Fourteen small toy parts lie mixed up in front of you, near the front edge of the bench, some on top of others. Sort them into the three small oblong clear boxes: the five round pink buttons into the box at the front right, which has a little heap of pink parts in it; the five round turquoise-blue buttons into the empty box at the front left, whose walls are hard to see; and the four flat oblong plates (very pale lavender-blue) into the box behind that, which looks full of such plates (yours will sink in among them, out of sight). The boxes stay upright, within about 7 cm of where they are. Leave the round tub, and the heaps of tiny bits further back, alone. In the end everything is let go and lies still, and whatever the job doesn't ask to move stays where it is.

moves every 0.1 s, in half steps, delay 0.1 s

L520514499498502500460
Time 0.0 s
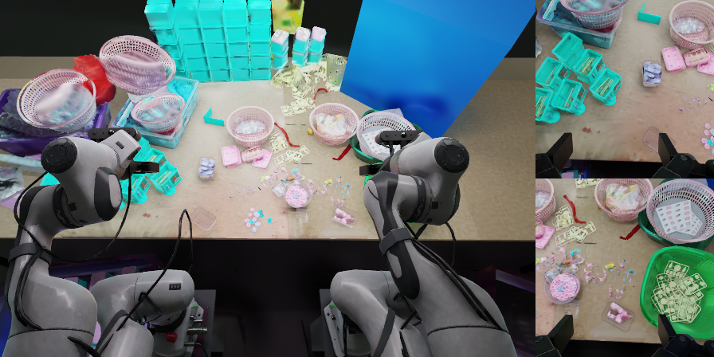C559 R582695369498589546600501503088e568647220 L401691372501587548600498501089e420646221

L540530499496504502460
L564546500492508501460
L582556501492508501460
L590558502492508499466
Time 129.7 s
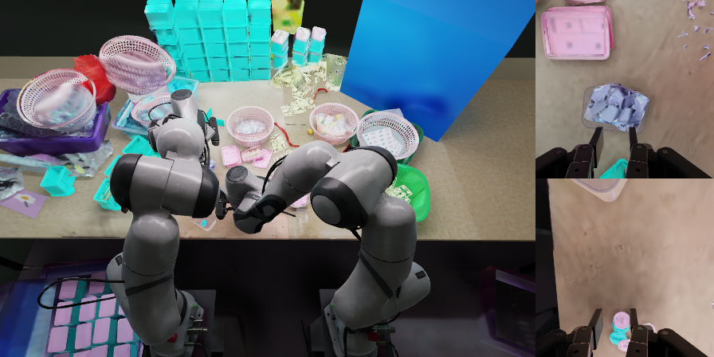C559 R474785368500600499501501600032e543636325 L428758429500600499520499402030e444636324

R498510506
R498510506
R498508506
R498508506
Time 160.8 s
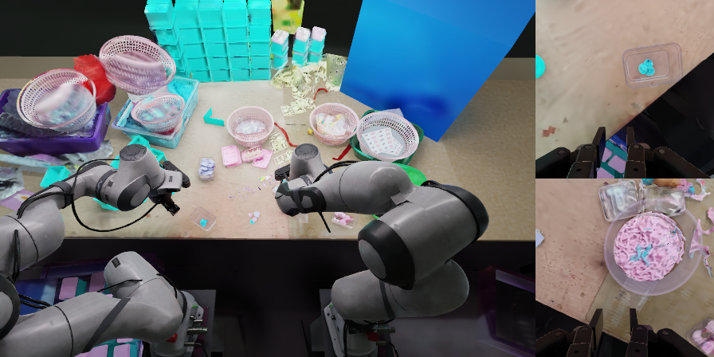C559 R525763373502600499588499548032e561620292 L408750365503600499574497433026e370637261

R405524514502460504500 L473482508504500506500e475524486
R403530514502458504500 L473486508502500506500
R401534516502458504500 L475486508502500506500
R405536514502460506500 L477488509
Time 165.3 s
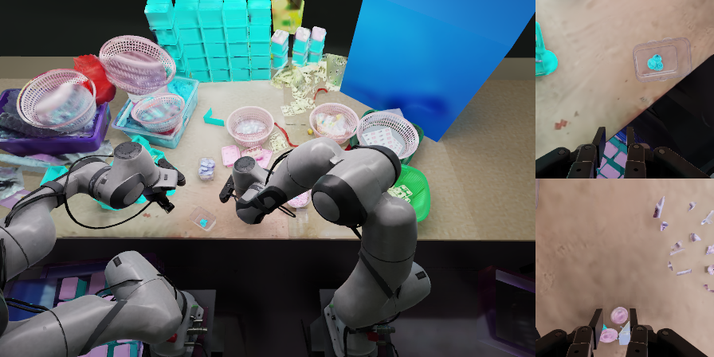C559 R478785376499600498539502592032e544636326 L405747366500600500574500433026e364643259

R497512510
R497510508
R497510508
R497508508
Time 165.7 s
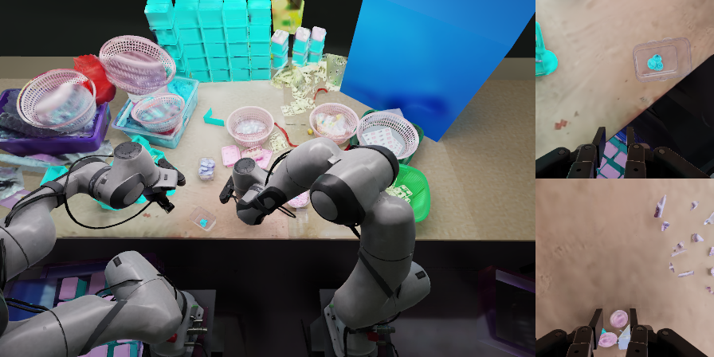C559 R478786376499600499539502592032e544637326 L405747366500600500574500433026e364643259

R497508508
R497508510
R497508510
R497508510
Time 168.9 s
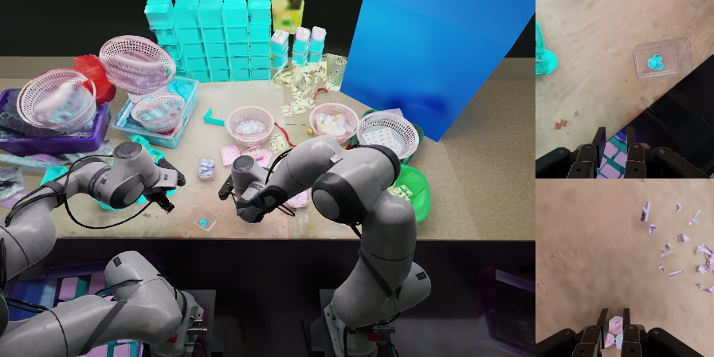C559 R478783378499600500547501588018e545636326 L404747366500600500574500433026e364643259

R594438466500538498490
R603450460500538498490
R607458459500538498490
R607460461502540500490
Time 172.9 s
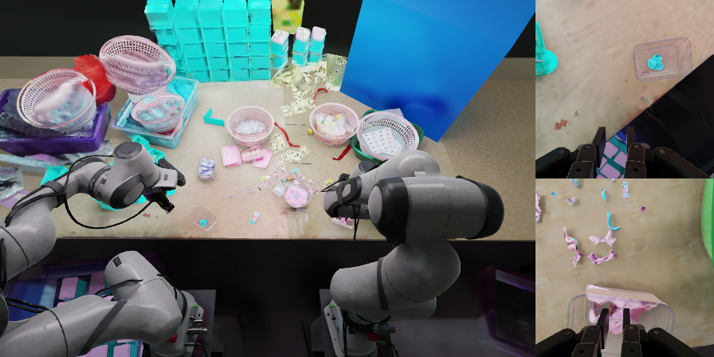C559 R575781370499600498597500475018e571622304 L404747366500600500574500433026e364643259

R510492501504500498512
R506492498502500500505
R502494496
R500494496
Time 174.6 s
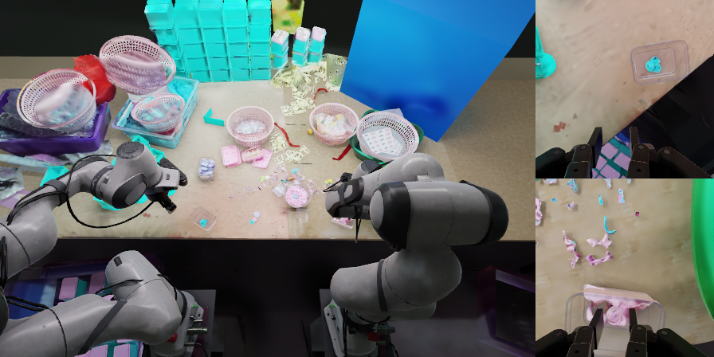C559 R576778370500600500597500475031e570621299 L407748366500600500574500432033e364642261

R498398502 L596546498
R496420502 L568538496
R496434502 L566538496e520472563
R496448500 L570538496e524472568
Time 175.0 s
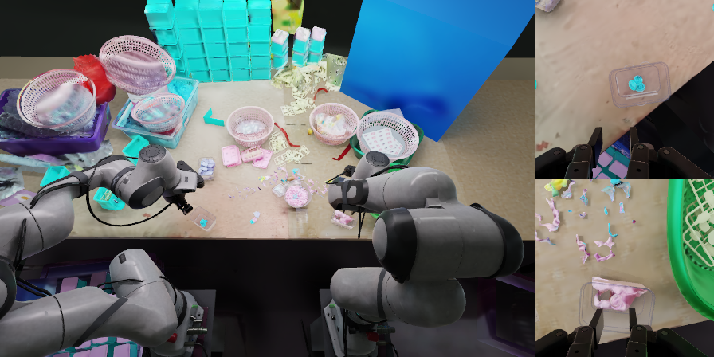C559 R576766370500600500597500475031e568619286 L420752367499600500573501432032e365638271

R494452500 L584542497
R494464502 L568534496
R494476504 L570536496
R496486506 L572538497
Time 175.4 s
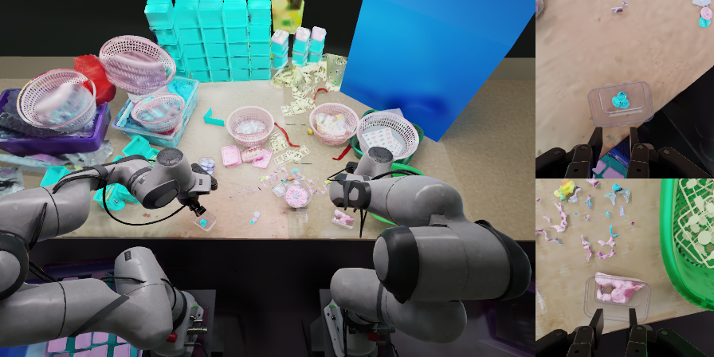C559 R577760369500600501597500475031e567619278 L430757367500600500573500432032e368634281

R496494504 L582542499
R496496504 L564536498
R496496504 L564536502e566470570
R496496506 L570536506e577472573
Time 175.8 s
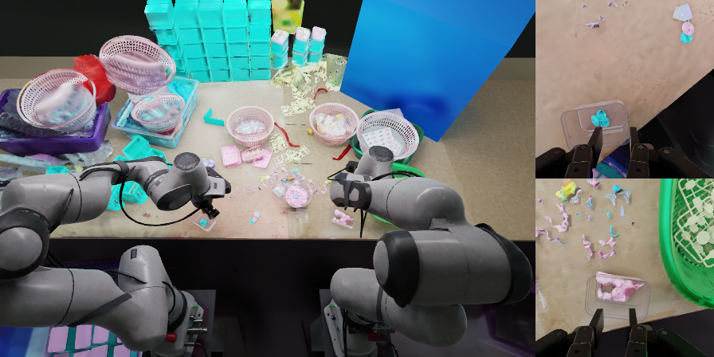C559 R576759369500600501597500476031e567619277 L442761366500600500573500432032e375630291

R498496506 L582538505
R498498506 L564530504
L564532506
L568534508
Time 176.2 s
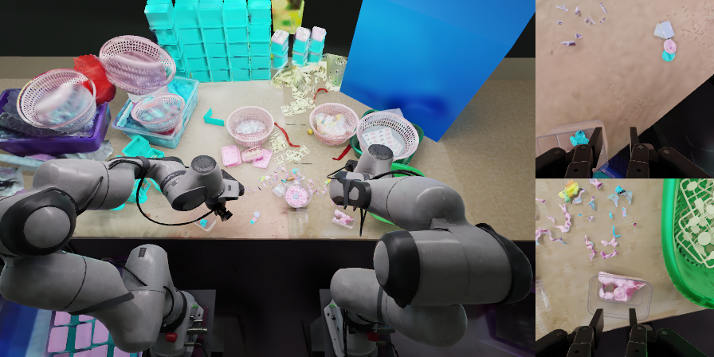C559 R576758370500600500597500476031e567619277 L453766366501600500573499432032e385627302

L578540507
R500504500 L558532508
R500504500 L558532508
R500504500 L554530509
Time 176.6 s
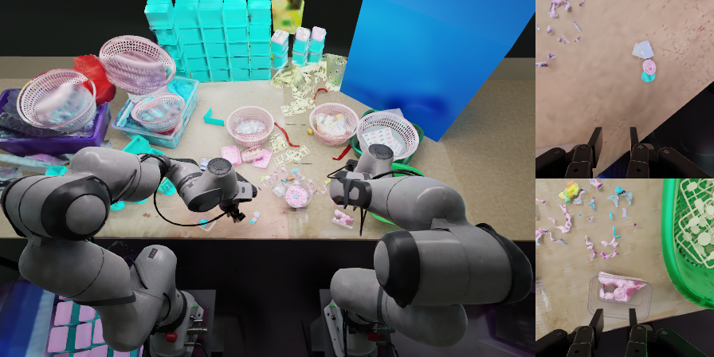C559 R576758370500600500597500476031e567619277 L464770366501600499573498432032e399625309

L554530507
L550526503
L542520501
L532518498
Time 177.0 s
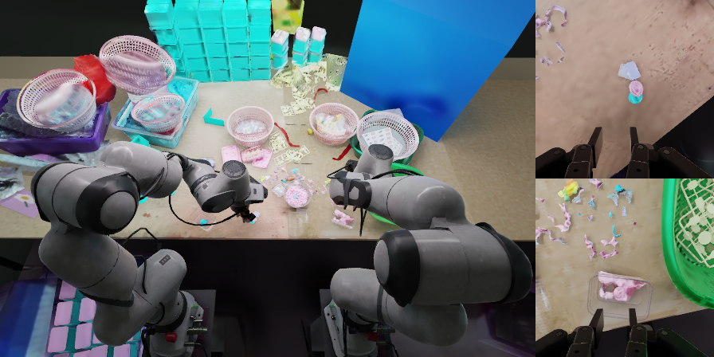C559 R576758370500600500597500476031e567619277 L473774368500600500573500432032e410625314

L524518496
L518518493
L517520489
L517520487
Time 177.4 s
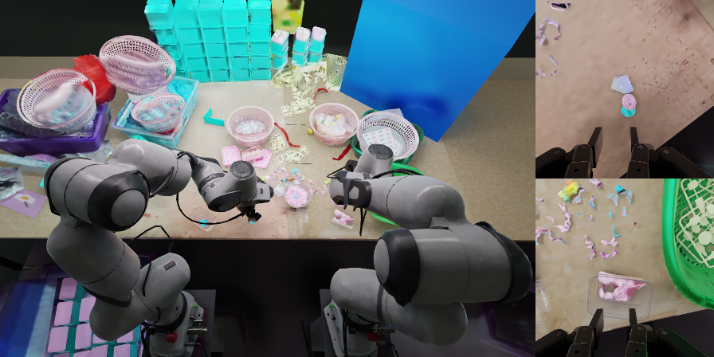C559 R576758370500600500597500476031e567619278 L477775369499600502574502432032e414626316

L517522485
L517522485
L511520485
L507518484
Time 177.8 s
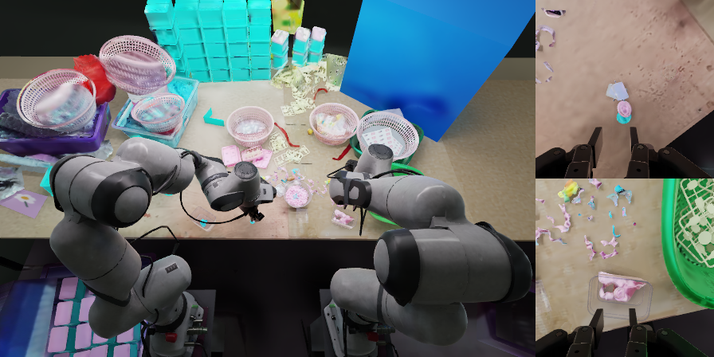C559 R576758370500600500597500475031e567619278 L480776369499600502574502433032e414627319

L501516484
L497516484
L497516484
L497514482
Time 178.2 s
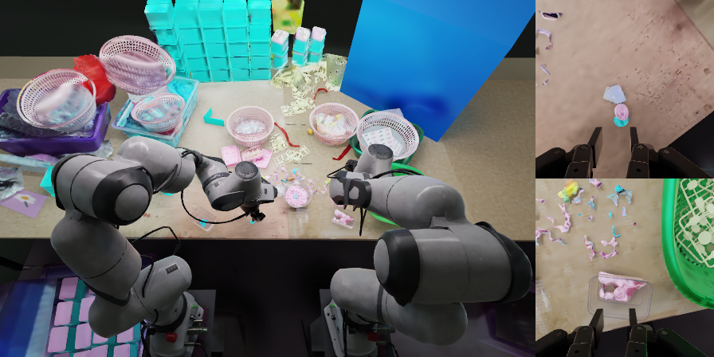C559 R576758370500600500597500475031e567619278 L481776370500600502574501433032e414627320

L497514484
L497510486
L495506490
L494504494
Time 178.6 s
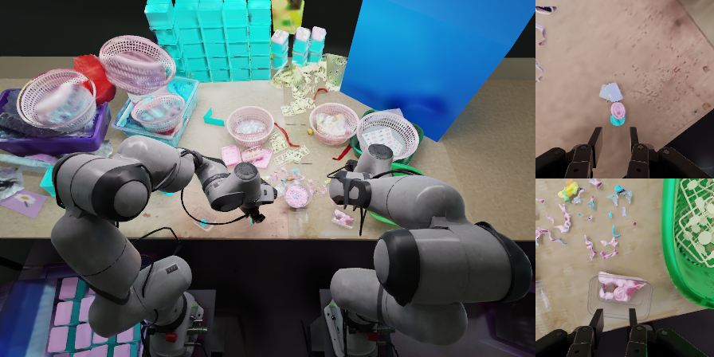C559 R576758370500600500597500475031e567619278 L481778368500600500574500433032e413628321

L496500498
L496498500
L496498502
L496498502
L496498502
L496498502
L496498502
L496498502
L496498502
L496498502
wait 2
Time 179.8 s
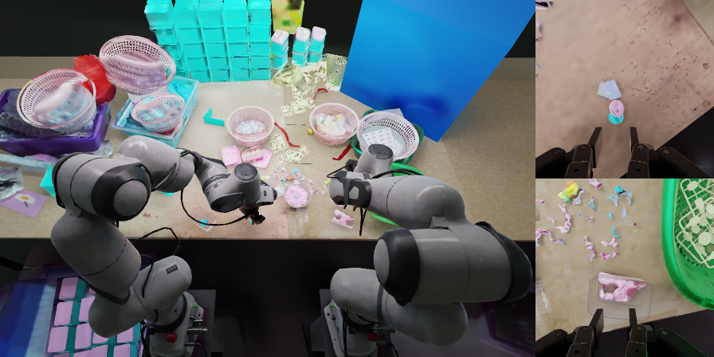C559 R576758370500600500597500475031e567619278 L480778367500600500574500433032e413629322

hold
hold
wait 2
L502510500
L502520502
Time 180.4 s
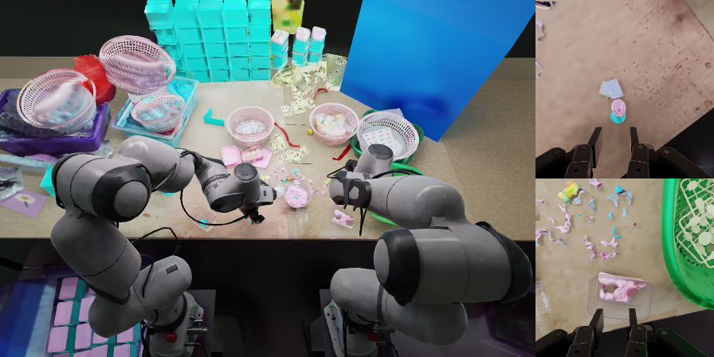C559 R576758370500600500597500475031e567619278 L480778368500600500574500433032e413628321

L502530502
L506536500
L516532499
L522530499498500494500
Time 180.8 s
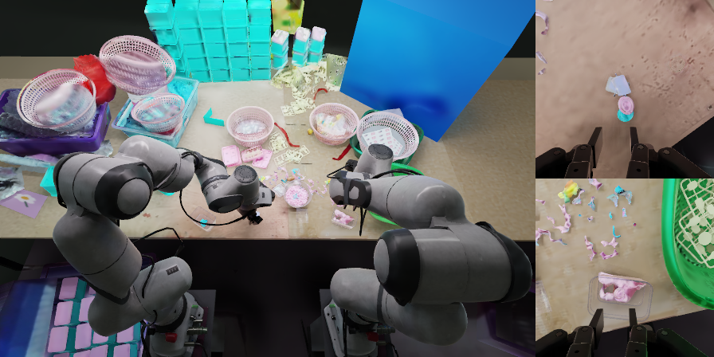C559 R576758370500600500597500475031e567619278 L477781368497600501574503433032e414629323

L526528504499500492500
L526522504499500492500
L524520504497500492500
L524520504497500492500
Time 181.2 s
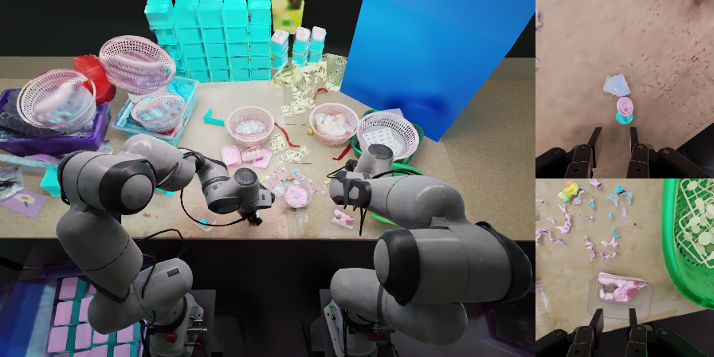C559 R576758370500600500597500475031e567619278 L477783368497600501574503433032e414631325

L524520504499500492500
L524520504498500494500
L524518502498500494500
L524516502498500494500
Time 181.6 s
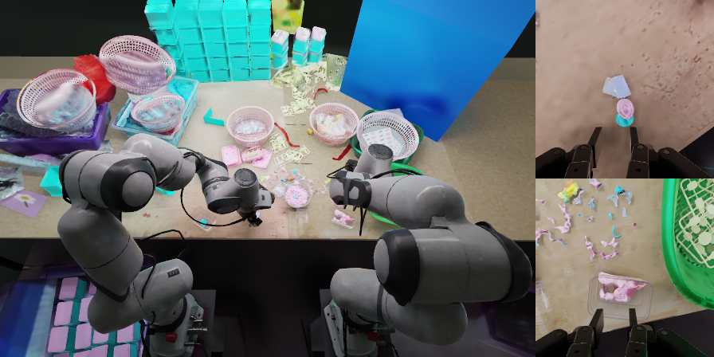C559 R576758370500600500597500475031e567619278 L477785368497600501574503433032e413632327

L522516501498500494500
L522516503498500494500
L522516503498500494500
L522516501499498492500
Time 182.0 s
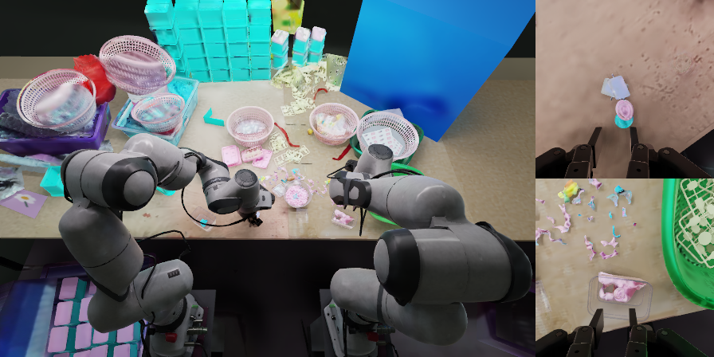C559 R576758370500600500597500475031e567619278 L477785368497600501574503432032e414632328

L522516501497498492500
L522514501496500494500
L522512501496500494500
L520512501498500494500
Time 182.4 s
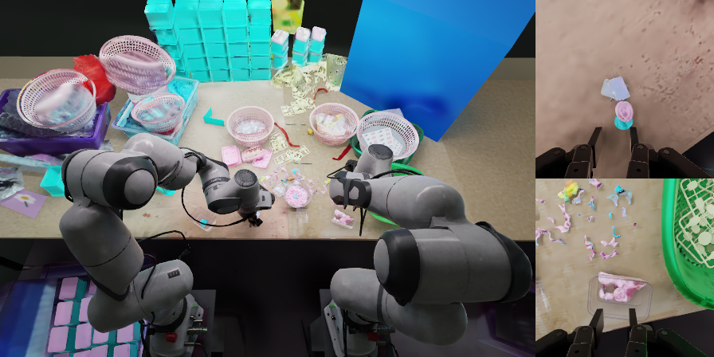C559 R576758370500600500597500475031e567619278 L478786368498600501574502433032e414633328

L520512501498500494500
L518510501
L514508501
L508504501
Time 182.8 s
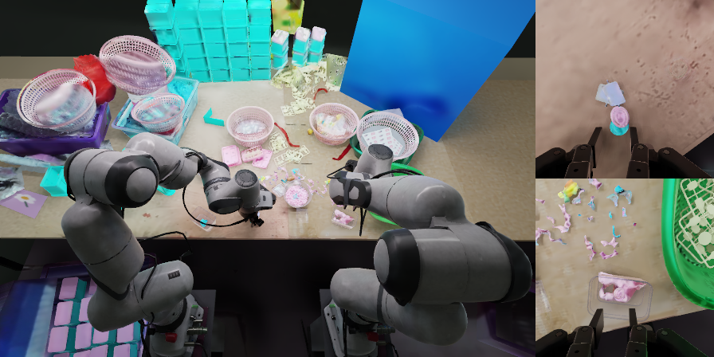C559 R576758370500600500597500475031e567619278 L479787368500600501574501433032e414634330

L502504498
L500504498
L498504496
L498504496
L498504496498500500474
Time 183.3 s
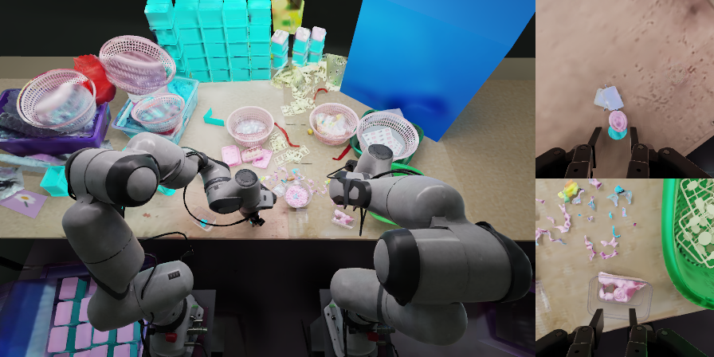C559 R576758370500600500597500475031e567619278 L480787368500600501574500433032e414634330

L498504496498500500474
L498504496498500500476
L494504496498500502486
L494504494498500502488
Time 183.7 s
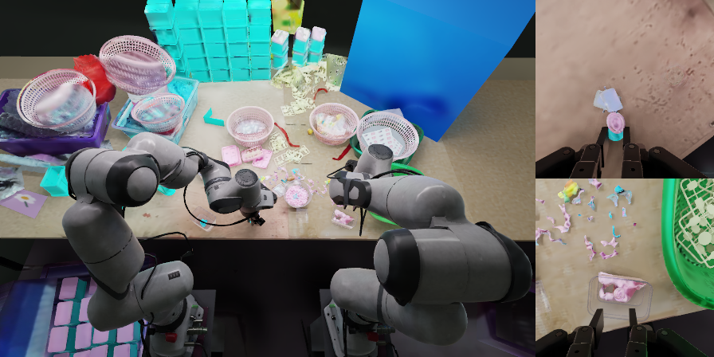C559 R576758370500600500597500475031e567619278 L481787369501600501574500433018e414634330

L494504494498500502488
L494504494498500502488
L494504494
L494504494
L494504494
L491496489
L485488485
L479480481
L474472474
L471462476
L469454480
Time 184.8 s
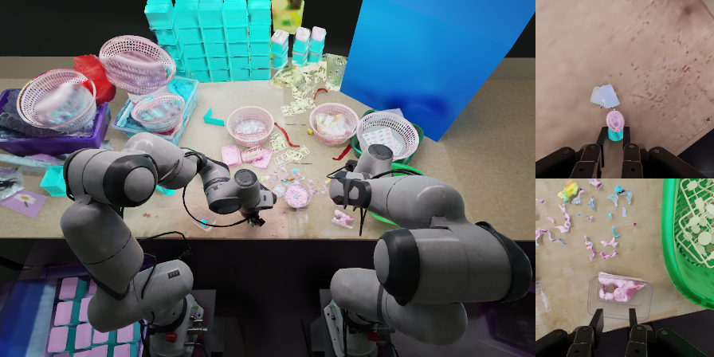C559 R576758370500600500597500475031e567619278 L481786367502600500574498433018e413633329

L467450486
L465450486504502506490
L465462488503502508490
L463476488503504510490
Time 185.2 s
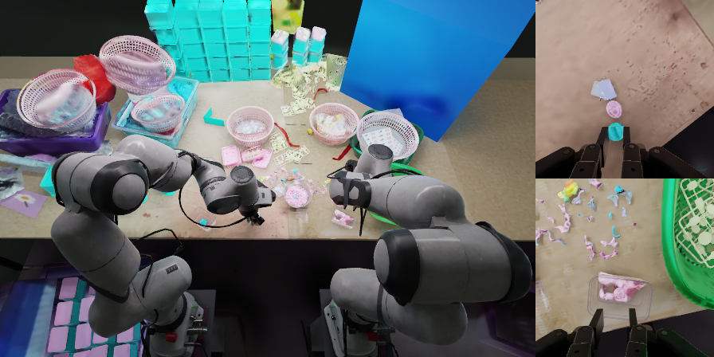C559 R576758370500600500597500475031e567619278 L481780366504600499575496434018e411630324

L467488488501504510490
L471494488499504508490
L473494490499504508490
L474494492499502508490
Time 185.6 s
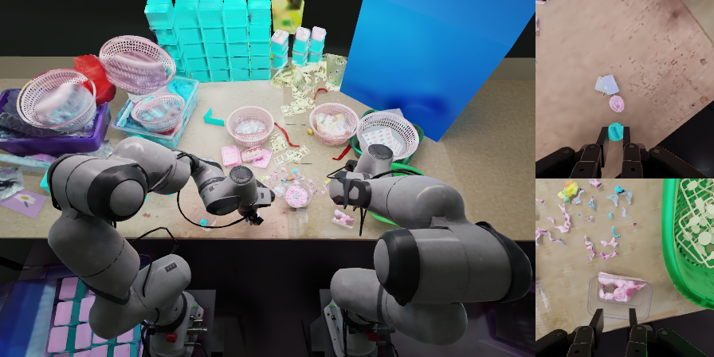C559 R576758370500600500597500475031e567619278 L480779366503600500575498433018e411628321

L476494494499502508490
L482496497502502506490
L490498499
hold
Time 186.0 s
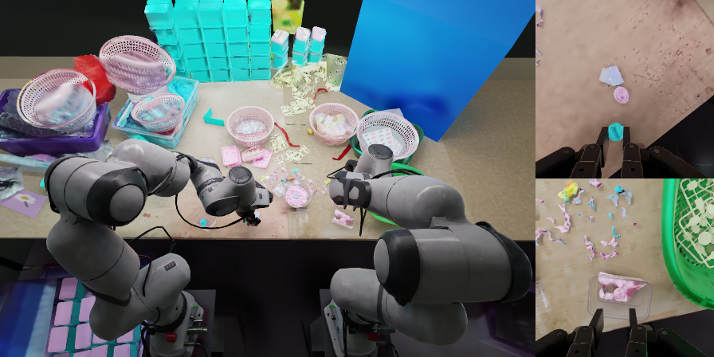C559 R576758370500600500597500475031e567619278 L477778365501600500574499433018e412627318

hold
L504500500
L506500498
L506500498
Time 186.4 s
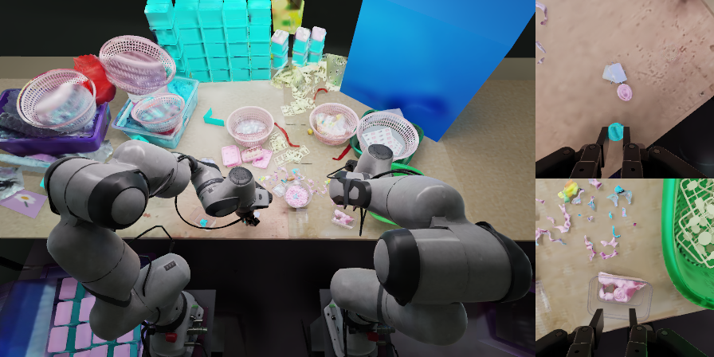C559 R576758370500600500597500475031e567619278 L476778365499600501574501432018e413626317

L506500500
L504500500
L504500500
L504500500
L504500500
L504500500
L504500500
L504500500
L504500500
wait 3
